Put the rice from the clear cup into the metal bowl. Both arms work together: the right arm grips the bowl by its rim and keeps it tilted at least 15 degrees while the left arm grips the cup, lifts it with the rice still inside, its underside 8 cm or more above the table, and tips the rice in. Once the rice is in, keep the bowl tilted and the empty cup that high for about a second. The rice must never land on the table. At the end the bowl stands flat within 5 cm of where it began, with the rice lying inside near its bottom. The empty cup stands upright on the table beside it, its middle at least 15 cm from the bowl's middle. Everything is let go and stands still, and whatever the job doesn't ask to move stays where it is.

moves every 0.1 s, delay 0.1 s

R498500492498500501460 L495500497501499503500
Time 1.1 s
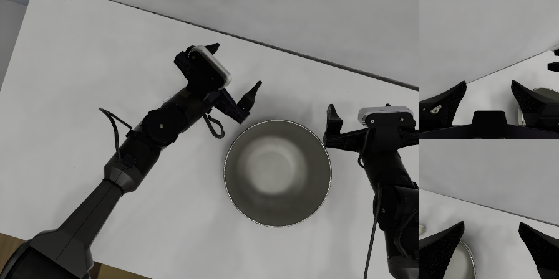C588 R569698274497568573600504501100 L514697295561553558572492431101

R496500484497500502460 L490500494503497506500
R494499471495500503469 L481500489507495511500
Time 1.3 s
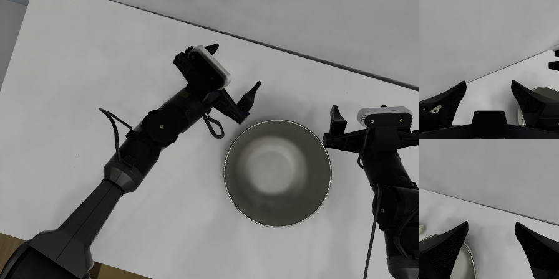C588 R569700272496570571600504501067 L512698294559555559573495432101

R491494462494500504488 L475496486511494514500
R489495453492501505500 L468496480514494517500
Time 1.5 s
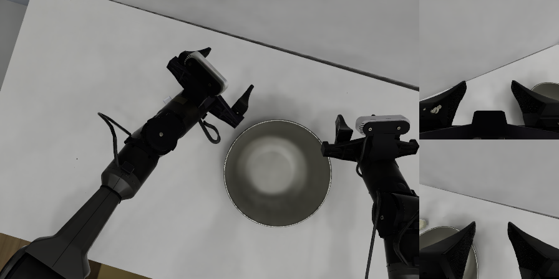C588 R568701266495573568600506500055 L508699292553557563575503434101

R492495466495501504500 L477495486513497510500
R490498463494501505500 L472497484516499510500
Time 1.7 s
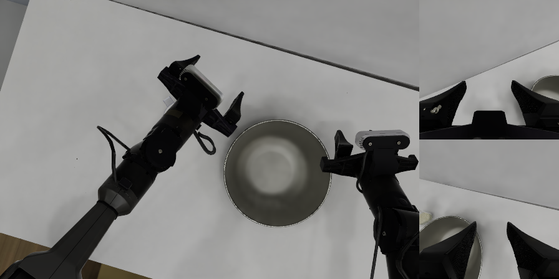C588 R567700259494576565600508499055 L502699288546558568576515437101

R488502457492501505500 L467499479518503505500
R485507448490500506500 L459501472520507502500
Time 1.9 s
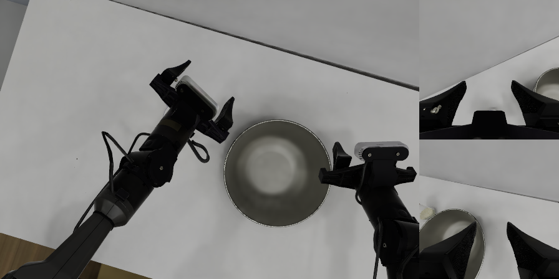C588 R566701253493579561599510498055 L497700286542556572575523438101

R486508452490500506500 L459503468515512494500
R488508458491500505500 L460503469509515488500
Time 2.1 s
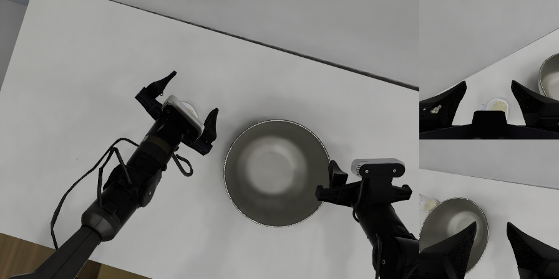C588 R564703244490582556599514497055 L489703280545550574571531436101

R491505470494500504500 L465503472499516482500
R493503479496500503500 L468504472493516479500
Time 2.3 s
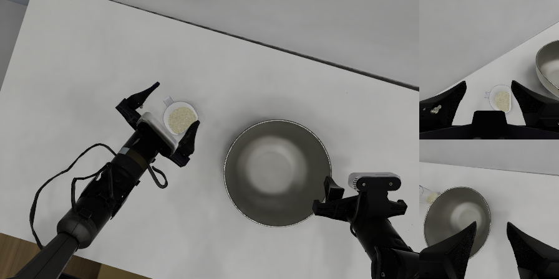C588 R562705238489585552599516496055 L481704276554545571568526432101

R495499489 L476504476489514480500
R496497495 L483504478488512483500
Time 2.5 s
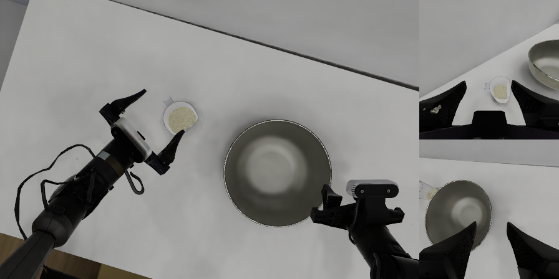C588 R562706236488585551599517495055 L477705273562543566566517427101

R497495498 L491503484490508487500
R497495499 L495503488492506491500
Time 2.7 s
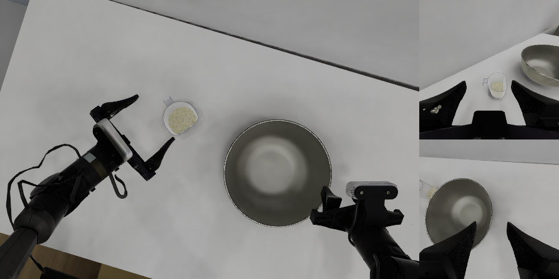C588 R562706235488586550598517495055 L473706270570541558562505422101

R497495499 L499501493495503494500
R497495499 L500500496498502496500
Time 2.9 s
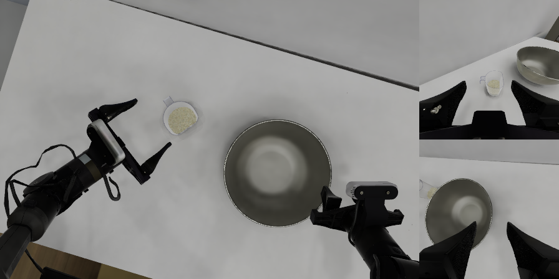C588 R562706235488586550598517495055 L472706268572541556561501420101

R498496499 L501500498
R499498499
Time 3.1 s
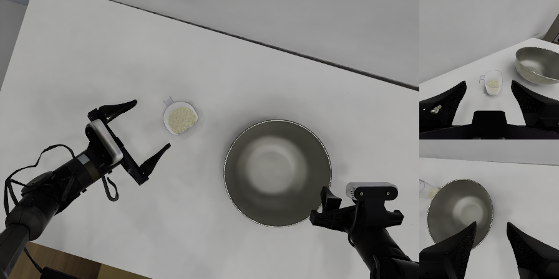C588 R561705235487585551598517496055 L472706268573540555560500420101

L501500498
L502499498
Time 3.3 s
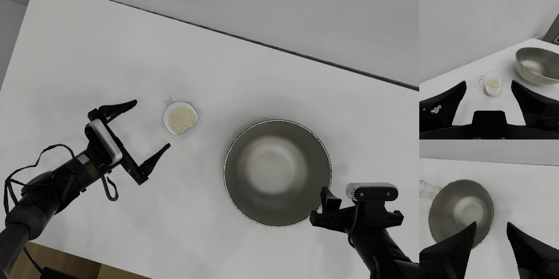C588 R561705235487585551598517496055 L472706268573540555560500420101

hold
hold
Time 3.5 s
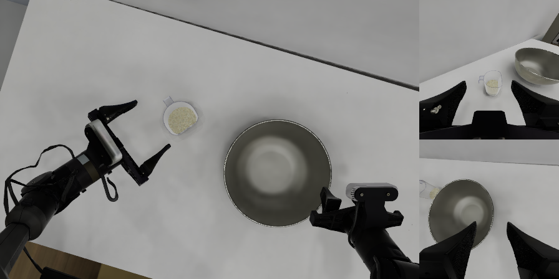C588 R561705235487585551598518496055 L473706268574539555560499420101

hold
hold
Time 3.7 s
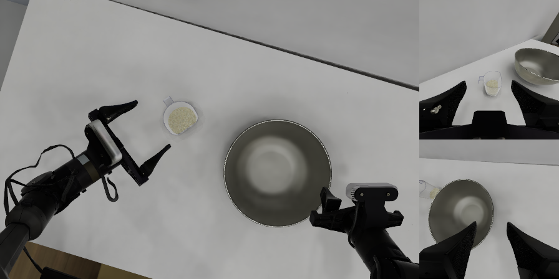C588 R561705235487585551598517496055 L473706268574539555560499420101

hold
R499506496500501500500 L503511501
R499513493500502500500 L506521502
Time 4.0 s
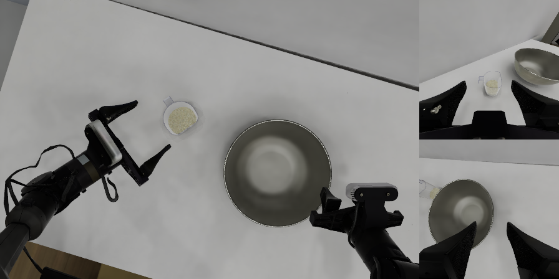C588 R561705235487585551598517496055 L473706268574539555560499420101

R498524502 L514534509
R497531515502503500500 L522540516
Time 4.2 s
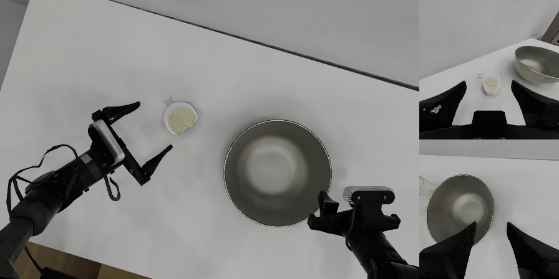C588 R560708233487586550598518495055 L474713268574540553559497420101

R497533521502502499490 L526536522
R498534521501502499490 L527527525
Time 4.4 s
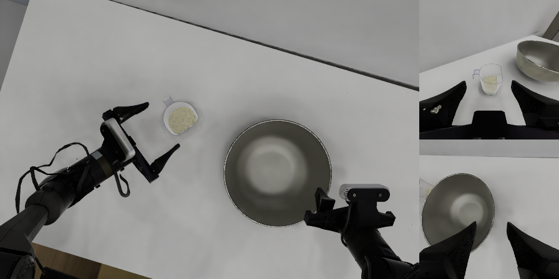C588 R560712235488585551598518494053 L477719269574541553559496419101

R499525518501501499482 L521515521
R500516516501501500486 L516507517
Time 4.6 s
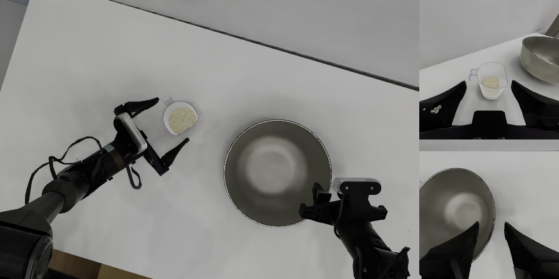C588 R559719237488586550598517493039 L483725273574541553559497420101

R501508512502501500461 L509501511
R501504509502501499467 L505499508
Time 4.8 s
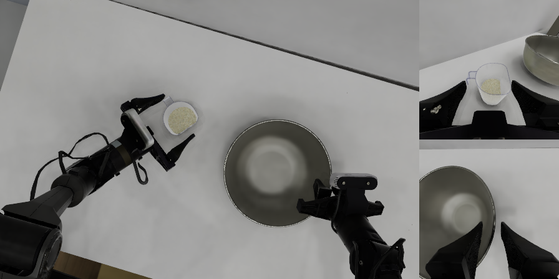C588 R559720239488586550598518493018 L484726274574540553559497420101

R502502507502500499482 L502498506
R501503505 L501498505
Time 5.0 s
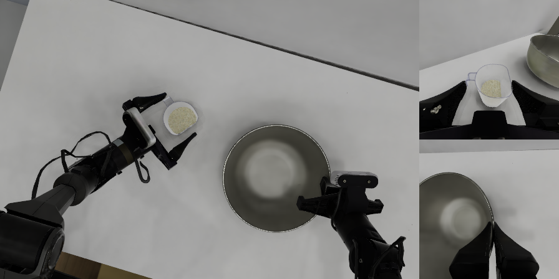C588 R558720239488585551598518492003 L484726275574540554560497420101

R502504504 L501497504
R502504504 L501497505
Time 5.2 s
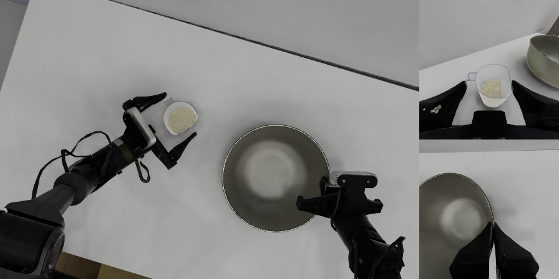C588 R558720240488585551598518493003 L485726275574540554560497420101

R502504503 L501498504
R502503503 L500498502
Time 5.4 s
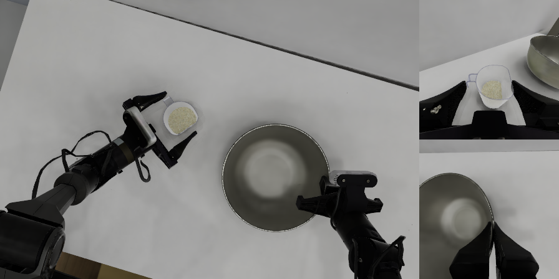C588 R558720240488585551598518493003 L485726275574540554560498420101

R502503502 L500500501
R502503501
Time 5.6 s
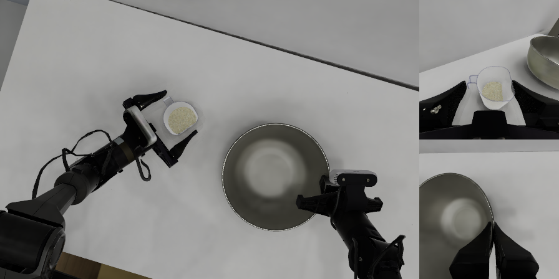C588 R558720240488585551598518493003 L485725276574539555560498420101

R502502500
R501502500
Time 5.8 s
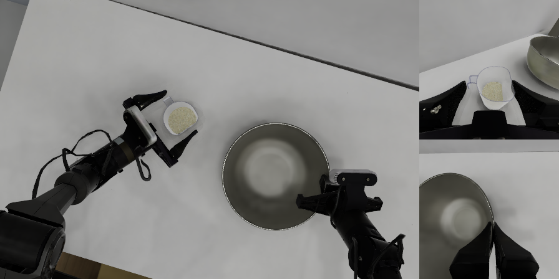C588 R558720241488585552598518493003 L485725276574539555560498420101

R501502500
hold
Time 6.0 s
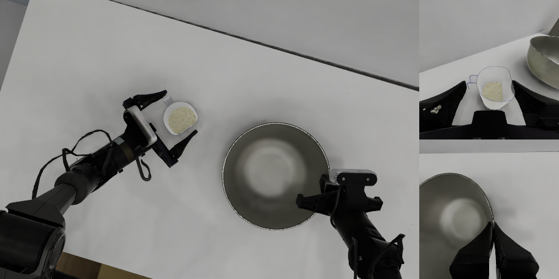C588 R558720241488585552598518493003 L485725276574540555560498420101

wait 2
R497496499499500496497
R495491499499500492497
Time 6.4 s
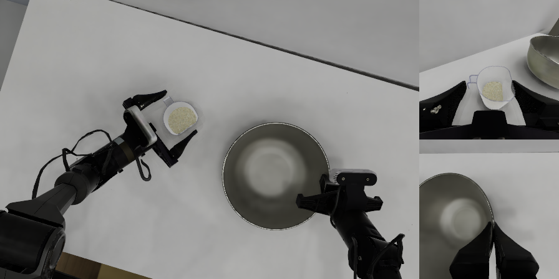C588 R558720241488585552598518493003 L485726276574540555560498420101

R491482500499501485497
R487474499498500481497
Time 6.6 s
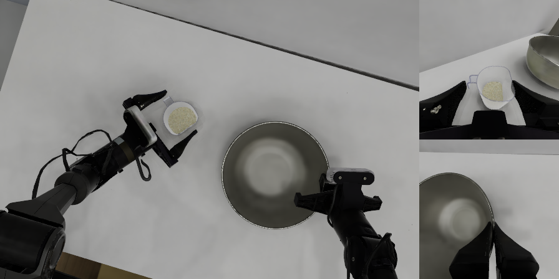C588 R557718242495585552599511493004 L485726276574540555560498420101

R484470497497501479497 L500500500500500500495
R485470495497501477497 L500500500500500500495
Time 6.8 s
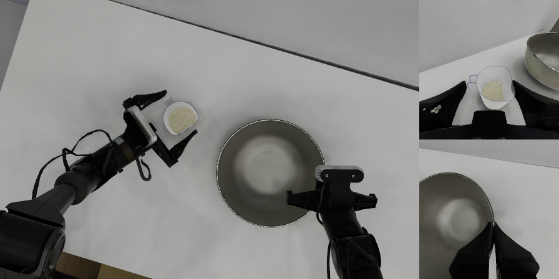C588 R555715243501585552600502494004 L485726276574540555560498420100

R489475493497503481497 L500500500500500500490
R492479492497504484497 L500500500500500500492
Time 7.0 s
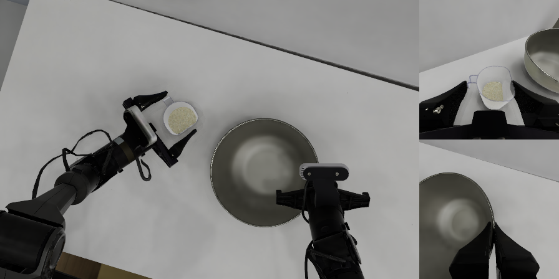C588 R551710243513585552599487496004 L485726276574540555560498420092

R499486492498504490497 L500500500500500500460
R503491493498504495497 L500500500500500500462
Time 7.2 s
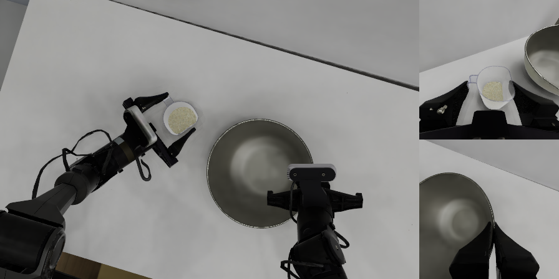C588 R549708243518584551598481497004 L485726276574540555560498420079

R506494494498504497497 L500500500500500500472
R507495494498505498497 L500500500500500500472
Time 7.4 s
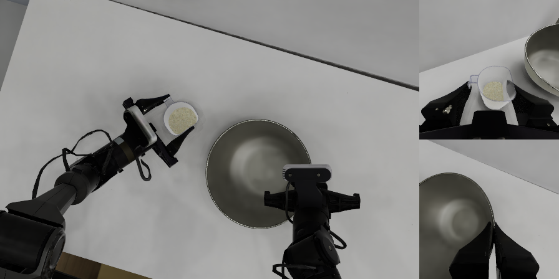C588 R549708243519584551598480497004 L485726276574540555560498420079

R507495494499504499497 L500500500500500500472
R507495494499504499497 L500491499
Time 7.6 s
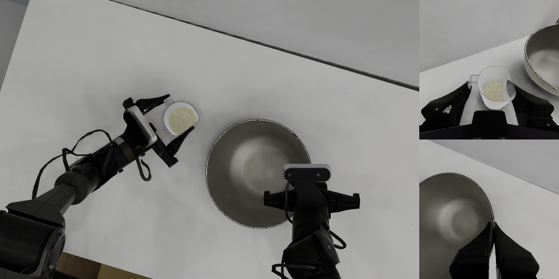C588 R549708243519584551598480496004 L485726276574540555560498420079

R506496495499503499497 L500483499
R505496496 L503466497500501500490
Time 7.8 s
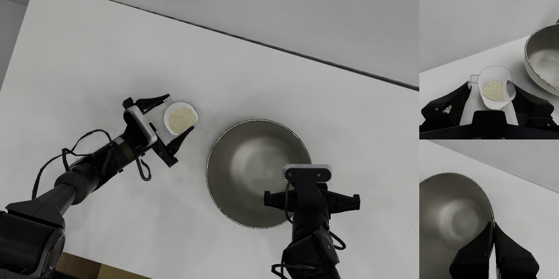C588 R549708243520584550598480495004 L485725276573540555560499420079

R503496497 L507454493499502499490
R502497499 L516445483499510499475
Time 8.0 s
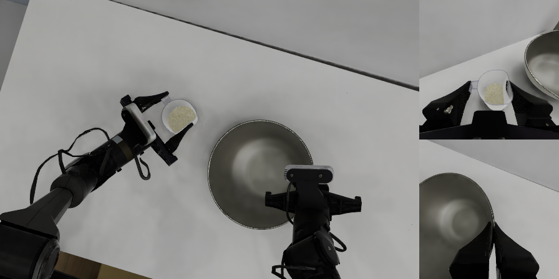C588 R550707242521584549598479494004 L485718277573539556561500421070

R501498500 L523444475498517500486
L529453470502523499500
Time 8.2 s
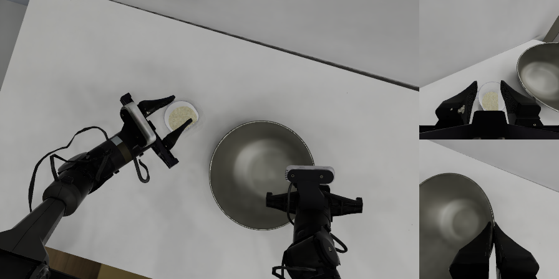C588 R550707242522584549598479494003 L488709275576538552557499418051

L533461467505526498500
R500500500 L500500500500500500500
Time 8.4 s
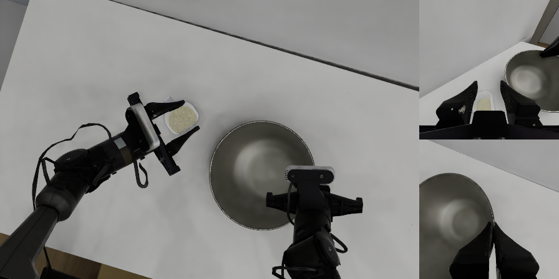C588 R550707241522584549598479494003 L494700270584537540543502410051

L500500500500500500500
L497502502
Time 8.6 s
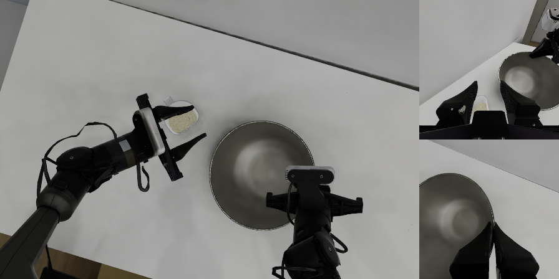C588 R550707241522584549597479494003 L494699270584536541543502410051

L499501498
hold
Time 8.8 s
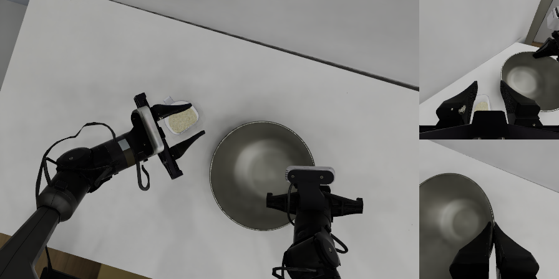C588 R550707241522584549597479494003 L494699270584536541543502410051

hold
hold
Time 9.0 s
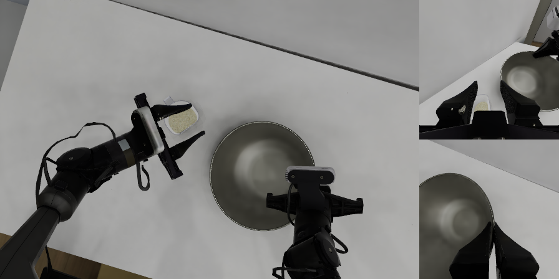C588 R550707241522584549597479494003 L494699270584536540543502410051

L491505499499500500540
L483510498499500500540
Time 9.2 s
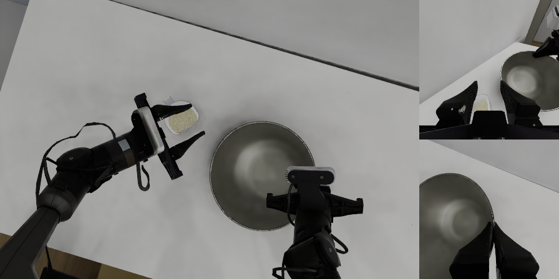C588 R550707241522584549597479494003 L494700270584537540542502409058

L471519497499497500536
L464527495498495500516
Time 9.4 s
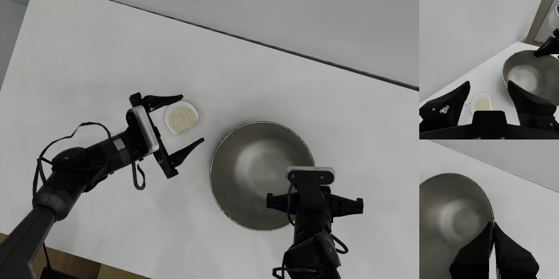C588 R550707241522584549597479494003 L489701270583537541544501410095

L464535496497490501505
L467539501496484500500
